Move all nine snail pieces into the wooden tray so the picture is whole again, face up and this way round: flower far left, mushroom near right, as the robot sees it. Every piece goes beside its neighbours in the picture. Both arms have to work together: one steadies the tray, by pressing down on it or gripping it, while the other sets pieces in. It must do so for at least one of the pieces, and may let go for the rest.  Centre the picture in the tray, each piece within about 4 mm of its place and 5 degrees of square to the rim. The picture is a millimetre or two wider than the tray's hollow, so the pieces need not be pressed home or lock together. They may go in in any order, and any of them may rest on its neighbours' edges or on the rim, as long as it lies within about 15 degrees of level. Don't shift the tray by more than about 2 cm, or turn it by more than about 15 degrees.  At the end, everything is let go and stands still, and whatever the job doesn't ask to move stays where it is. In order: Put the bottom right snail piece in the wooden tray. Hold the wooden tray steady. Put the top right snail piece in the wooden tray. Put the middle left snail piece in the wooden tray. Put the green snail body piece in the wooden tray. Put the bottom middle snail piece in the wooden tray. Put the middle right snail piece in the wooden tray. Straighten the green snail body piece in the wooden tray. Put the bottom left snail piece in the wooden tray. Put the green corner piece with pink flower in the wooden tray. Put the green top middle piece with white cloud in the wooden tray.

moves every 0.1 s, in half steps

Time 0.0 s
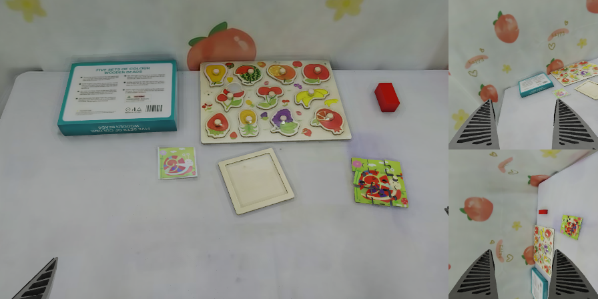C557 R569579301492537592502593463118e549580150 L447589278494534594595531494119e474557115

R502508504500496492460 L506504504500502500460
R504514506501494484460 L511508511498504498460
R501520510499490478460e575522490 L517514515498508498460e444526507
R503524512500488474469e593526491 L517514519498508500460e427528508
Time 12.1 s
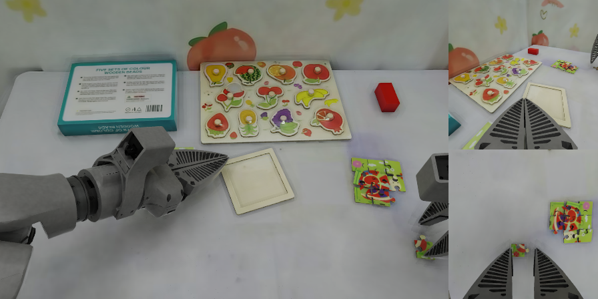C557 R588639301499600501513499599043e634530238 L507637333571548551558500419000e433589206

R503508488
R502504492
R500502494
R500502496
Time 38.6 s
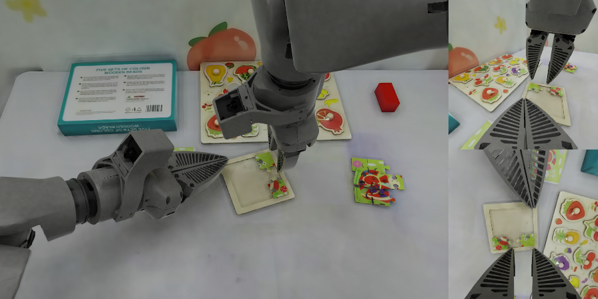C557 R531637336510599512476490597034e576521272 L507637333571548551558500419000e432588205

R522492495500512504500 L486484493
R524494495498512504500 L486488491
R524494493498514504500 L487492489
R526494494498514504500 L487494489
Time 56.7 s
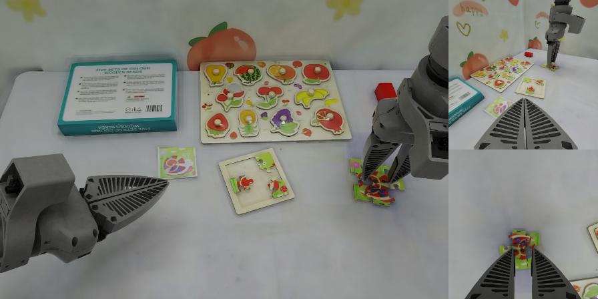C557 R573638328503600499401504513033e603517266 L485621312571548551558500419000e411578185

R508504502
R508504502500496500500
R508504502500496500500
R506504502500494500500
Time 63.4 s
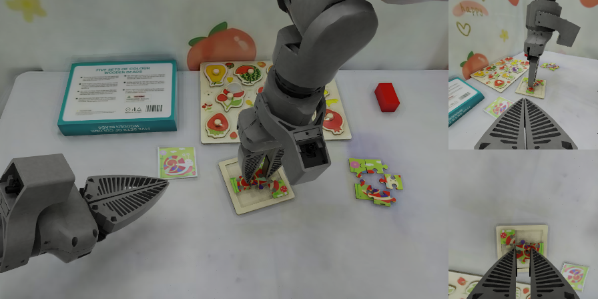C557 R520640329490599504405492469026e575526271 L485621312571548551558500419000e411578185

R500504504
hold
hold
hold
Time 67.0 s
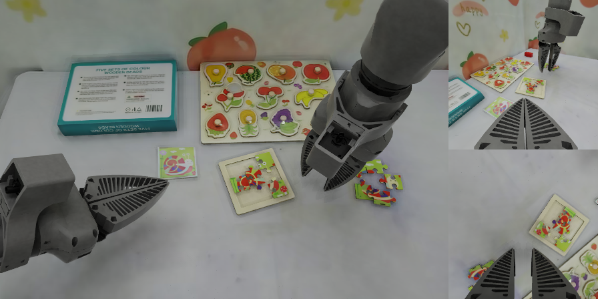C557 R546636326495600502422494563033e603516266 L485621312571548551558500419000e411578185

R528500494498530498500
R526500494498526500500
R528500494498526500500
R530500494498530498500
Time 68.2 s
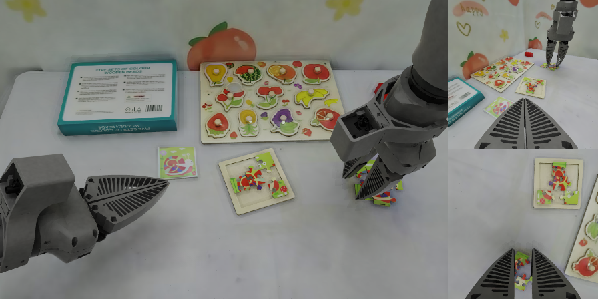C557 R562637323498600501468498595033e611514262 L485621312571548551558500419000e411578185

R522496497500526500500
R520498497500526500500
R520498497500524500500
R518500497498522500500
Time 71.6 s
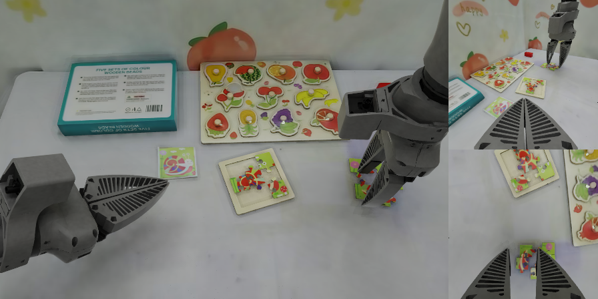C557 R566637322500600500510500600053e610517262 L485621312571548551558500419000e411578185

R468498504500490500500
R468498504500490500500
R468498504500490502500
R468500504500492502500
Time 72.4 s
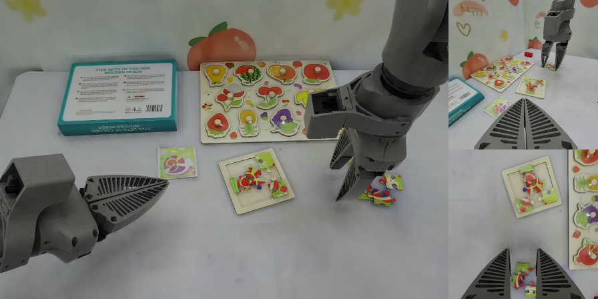C557 R554636324500600501499499600053e602517266 L485621312571548551558500419000e411578185

R466500504500490500500
R466500504500492500500
R466500504500492500500
R468500504500490500500
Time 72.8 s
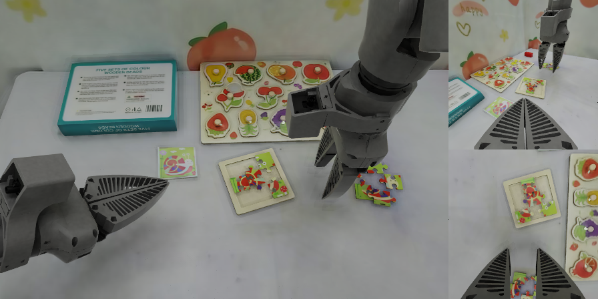C557 R548636325500600501494499600053e598518268 L485621312571548551558500419000e411578185

R470500502500490500500
R470500502500492500500
R468502504498492500500
R466502504498490500500
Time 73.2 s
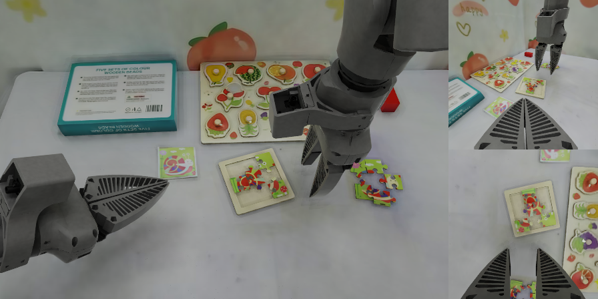C557 R543636326500600500489500599053e593519269 L485621312571548551558500419000e411578185

R466502504500490500500
R466500502500490500500
R466500502500490500500
R468502502500492500500
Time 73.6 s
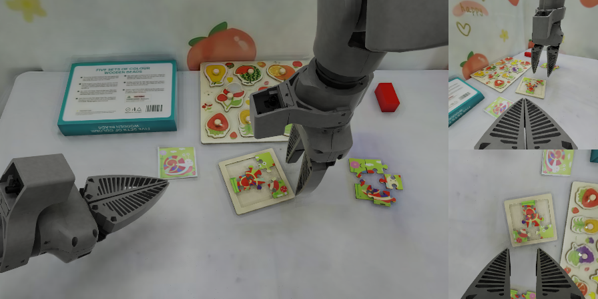C557 R537636327500600500484500599053e589520270 L485621312571548551558500419000e411578185

R470504502500492500500
R470504502500492500500
R468502502500490502500
R468502502500490500500
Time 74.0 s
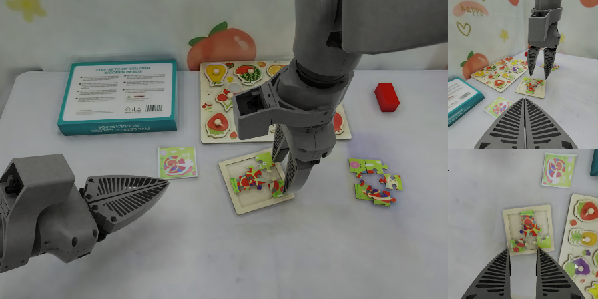C557 R531637328500600500479499598053e584521271 L485621312571548551558500419000e411578185

R472502502500492500500
R472504500500492500500
R476504501500494500500
R478502501498494500500
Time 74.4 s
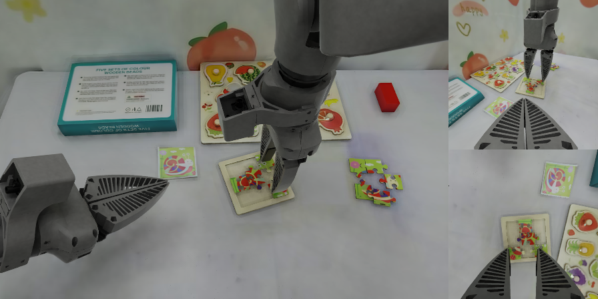C557 R527637328500600500476500597053e581522271 L485621312571548551558500419000e411578185

R484500501
R484502501500494500500
R484504499
R484504499
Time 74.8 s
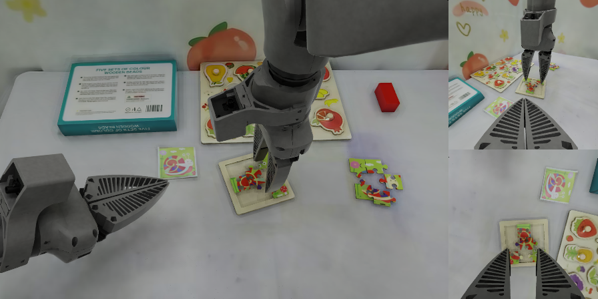C557 R524638329500600500474500597053e578523271 L485621312571548551558500419000e411578185

R486504499500496500500
R488504499
R488504499500494500500
R488504499
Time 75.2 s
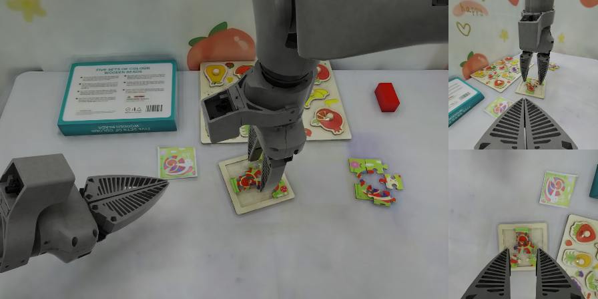C557 R522638329500600501472499596053e576524271 L485621312571548551558500419000e411578185

R488504499
R490504499498496500500
R490502499
R492506500
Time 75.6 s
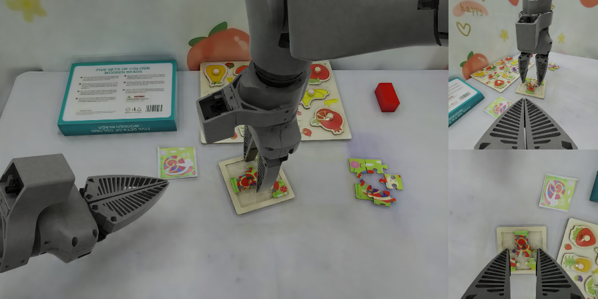C557 R520639329500600500471500596053e574526271 L485621312571548551558500419000e411578185

R496508498
R498510498
R498510500
R498508500
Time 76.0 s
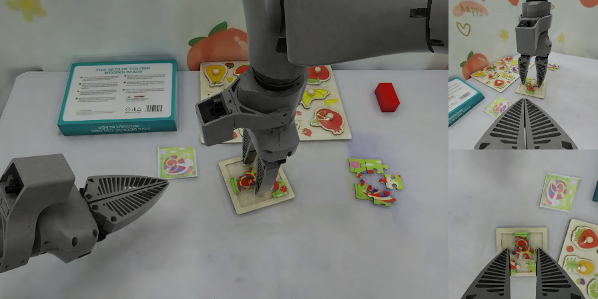C557 R520641329500600499471500596053e574527271 L485621312571548551558500419000e411578185

hold
hold
hold
hold
hold
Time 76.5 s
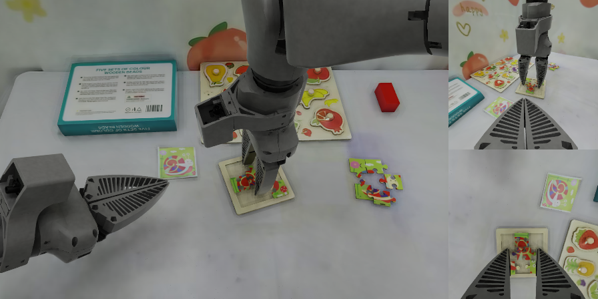C557 R520641329500600500470500595053e573527271 L485621312571548551558500419000e411578185

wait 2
R500502500
R500504500
R502506500
R502504500
R502502498
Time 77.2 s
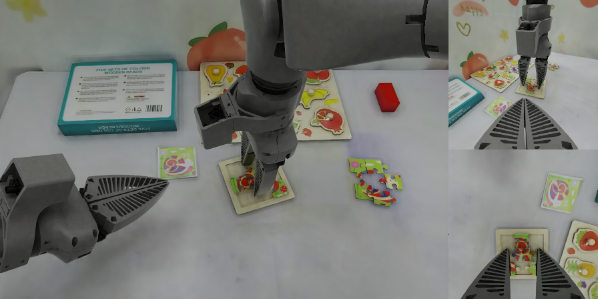C557 R519642329500600500470500595053e573528271 L485621312571548551558500419000e411578185

R504502496
R504502494
R504500492
R504498494
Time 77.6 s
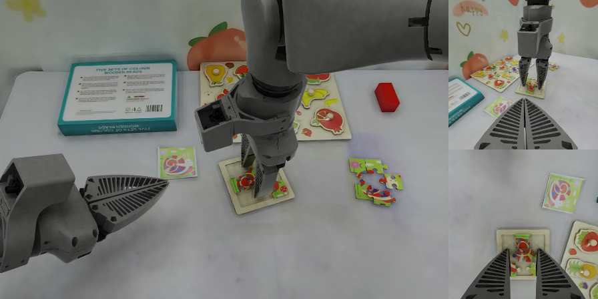C557 R520642328499600500469500595053e574527271 L485621312571548551558500419000e411578185

R504498496
R504498498
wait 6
R500500498
hold
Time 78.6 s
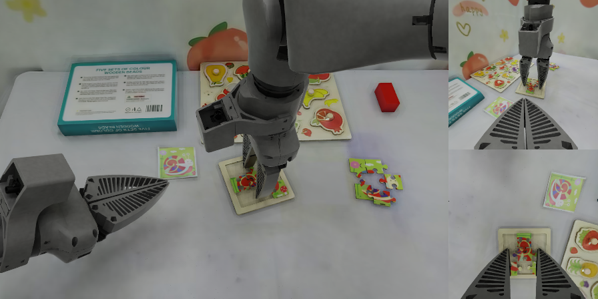C557 R520642328500600500470500595053e575527271 L485621312571548551558500419000e411578185

R500498500
R500492500
R500486500
R500490500
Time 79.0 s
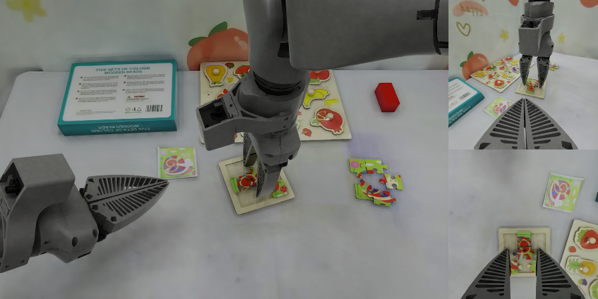C557 R520641328500600500470500595053e575526271 L485621312571548551558500419000e411578185

R500496500
R508490496
R516482497500504500500
R516484499
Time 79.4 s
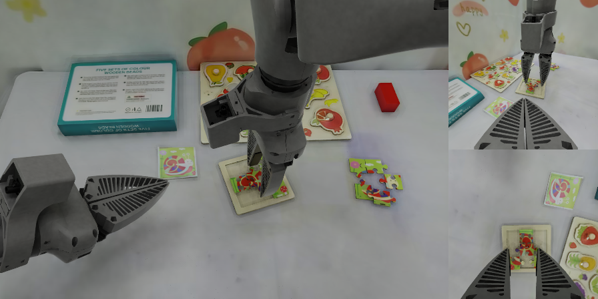C557 R522639327500600500471500596053e577524271 L485621312571548551558500419000e411578185

R518490501502506500482
R522494499500506500482
R530494500500508500490
R530494498500508500500
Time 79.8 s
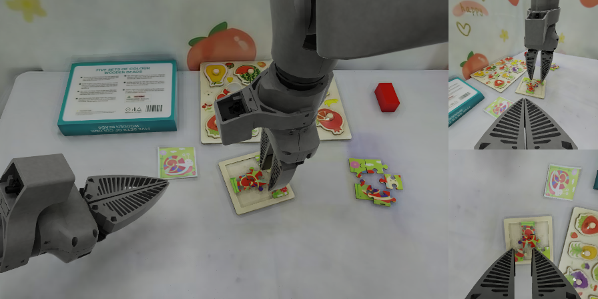C557 R527637326500600500476500597033e581522271 L485621312571548551558500419000e411578185

R528494500500508500500
R528494500502506500500
R530496500502506500500
R530498498500508500500
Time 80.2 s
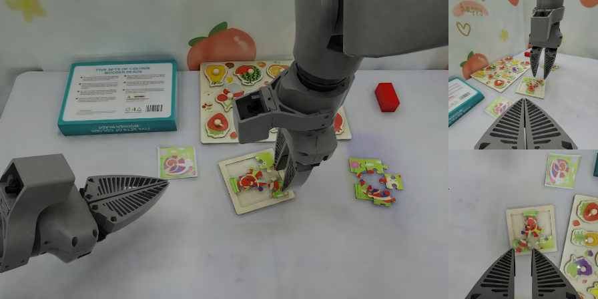C557 R533637326500600500480500598033e586520271 L485621312571548551558500419000e411578185

R530498498500508500500
R530498498500508500500
R530498498500508500500
R528498500500508500500
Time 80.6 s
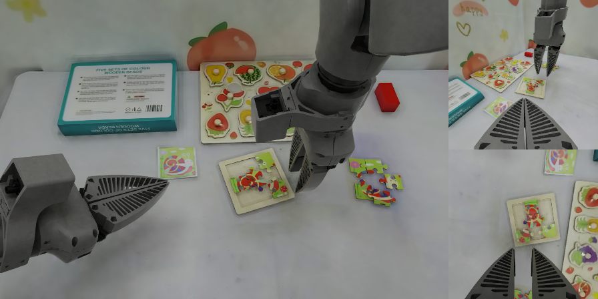C557 R538636325500600500486500599033e591519270 L485621312571548551558500419000e411578185

R528498500500508500500
R528498500502508500500
R530500498502508500500
R530500498500508500500
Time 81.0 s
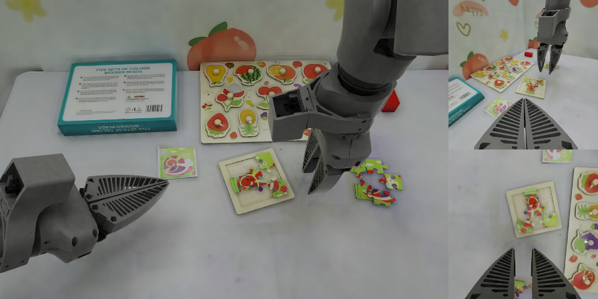C557 R544636324500600500491500600033e595518269 L485621312571548551558500419000e411578185

R530500498500508500500
R530500498500506500500
R528500498500506500500
R526498500500508502500
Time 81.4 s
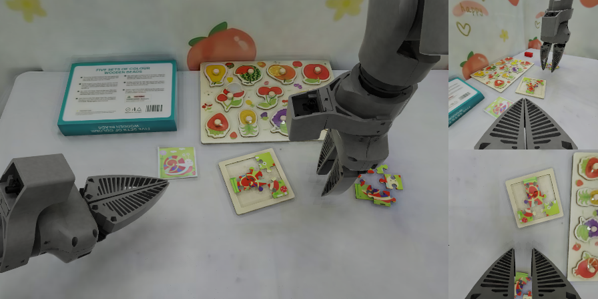C557 R550636324500600500496500600033e599518267 L485621312571548551558500419000e411578185

R528500500500508502500
R532500500502508500500
R530500498502508500500
R530500498500508500500
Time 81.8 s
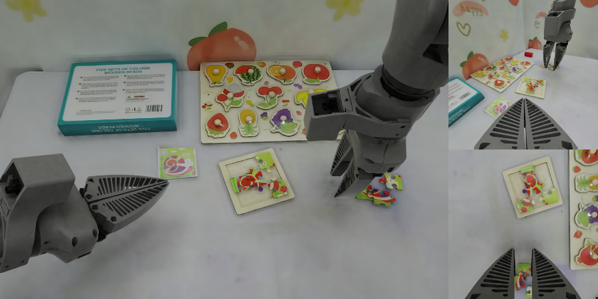C557 R556636323499600500501500600033e604517266 L485621312571548551558500419000e411578185

R530502498500508500500
R526500498500506500500
R526502498500506500500
R528502500500508500500
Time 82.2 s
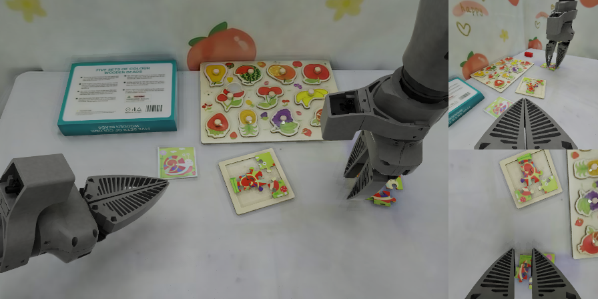C557 R561637322499600500506500600033e607517264 L485621312571548551558500419000e411578185

R528502498500508500500
R526502498500506500500
R522502499500506500500
R520502501
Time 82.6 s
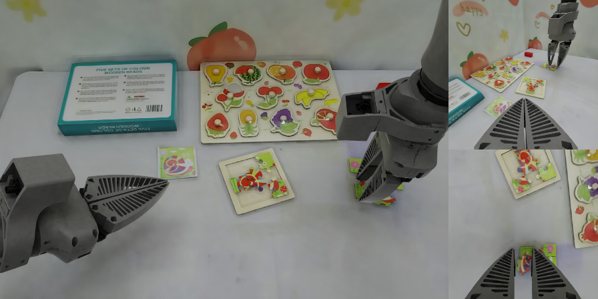C557 R566637322500600500510500599033e610517262 L485621312571548551558500419000e411578185

R518502499502504500500
R516502501
R514502499500504500500
R512500501
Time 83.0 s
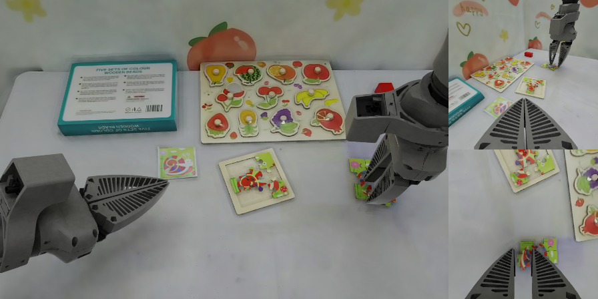C557 R569638321500600500512500599033e612517261 L485621312571548551558500419000e411578185

R508500500
R508502502500504500500
R508502500
R510504503
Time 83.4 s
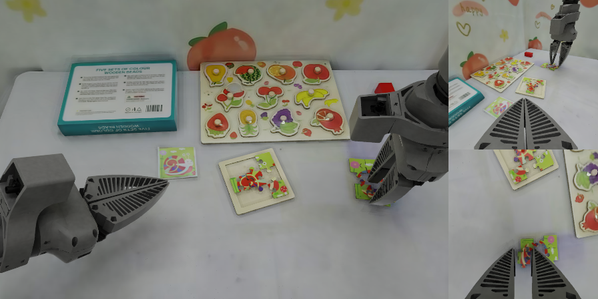C557 R570638321500600500514500599033e612517261 L485621312571548551558500419000e411578185

R510504503502502500500
R512506501
R510506499500502500500
R510504501
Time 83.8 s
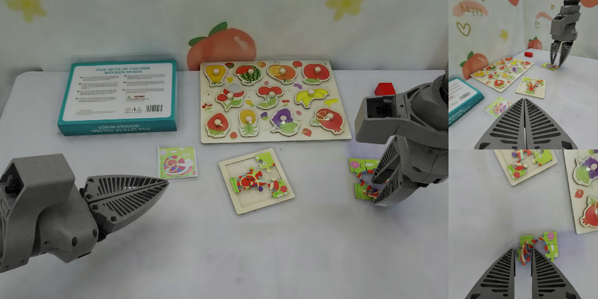C557 R572639321500600500515500599033e614518260 L485621312571548551558500419000e411578185

R510504501500504500500
R512506501
R512506501
R510506503500504500500
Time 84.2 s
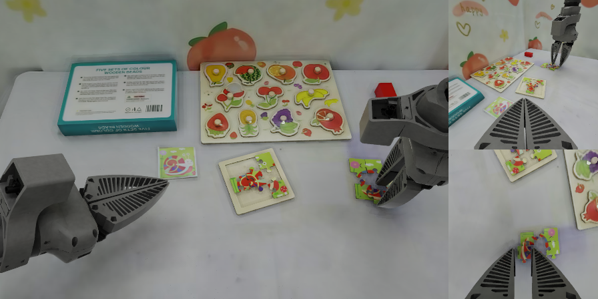C557 R574639320500600500517500598033e614518259 L485621312571548551558500419000e411578185

R506504504
R502502504
hold
hold
hold
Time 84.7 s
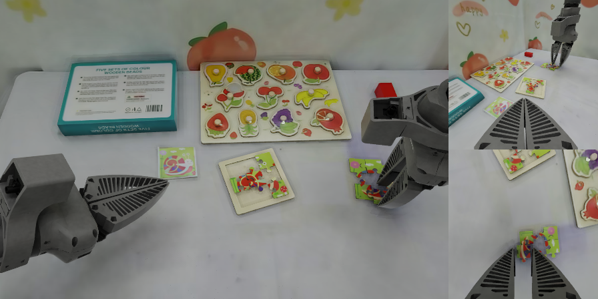C557 R575640321500600500518500598033e614519259 L485621312571548551558500419000e411578185

hold
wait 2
R500506500
R500510500
R500514500
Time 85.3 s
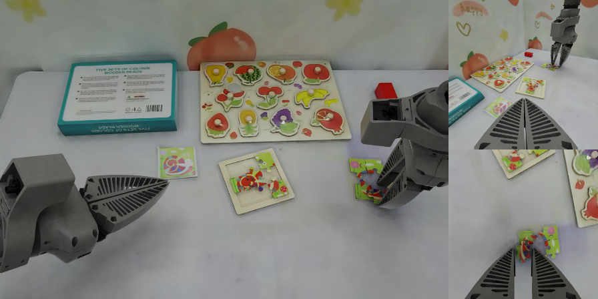C557 R575641321500600500519500598033e614519259 L485621312571548551558500419000e411578185

R498514500
R496512500
R496508500
R496506500
